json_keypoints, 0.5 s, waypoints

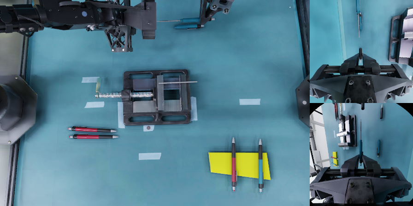R 220 -108 124, -47 34 -81, 86 0 -51, 8. L 216 77 107, 37 -36 -86, -92 1 -40, 8. Camera -156 1 782, 22 3 -98, -1 -100 -4
{"right": {"points": [276.5, -148.6, 221.5, 207.5, -107.8, 131.1, 231.8, -108.0, 116.8]}, "left": {"points": [171.9, 119.6, 210.0, 203.5, 77.1, 101.4, 229.0, 76.7, 112.5]}}

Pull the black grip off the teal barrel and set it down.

{"right": {"points": [275.5, -148.5, 222.1, 210.3, -107.8, 129.4, 227.6, -108.0, 119.3]}, "left": {"points": [218.5, 132.8, 134.8, 209.2, 90.8, 22.4, 229.2, 90.8, 22.5]}}
